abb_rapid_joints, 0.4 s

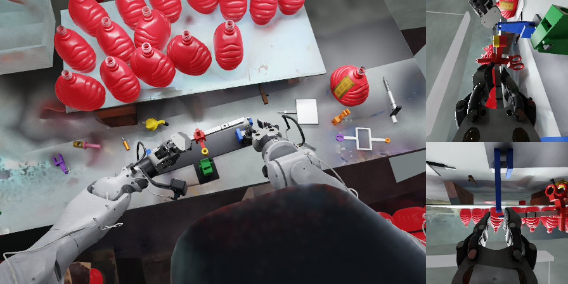R joints -75 -61 60 -114 110 -33 -55, 474 -165 147, 75 7 -66, -8 100 1, 29. L joints 31 -60 9 -59 104 40 32, 476 28 137, 38 -92 -2, -8 -2 -100, 13. Camera 163 35 1042, 31 -8 -95, -26 -97 0
T_ROB_R: MoveAbsJ [-75.1,-61.0,59.7,-113.8,110.3,-33.3,-55.0], vmax, fine, tool0;
T_ROB_R: g_MoveTo 28.9;
T_ROB_L: MoveAbsJ [31.0,-60.0,9.2,-58.7,103.9,40.4,32.3], vmax, fine, tool0;
T_ROB_L: g_MoveTo 13.1;

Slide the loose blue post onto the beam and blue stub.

T_ROB_R: MoveAbsJ [-77.3,-61.6,57.9,-111.7,108.3,-35.4,-53.4], vmax, fine, tool0;
T_ROB_R: g_MoveTo 30.0;
T_ROB_L: MoveAbsJ [32.9,-59.6,6.4,-58.7,106.3,38.5,32.2], vmax, fine, tool0;
T_ROB_L: g_MoveTo 0.0;
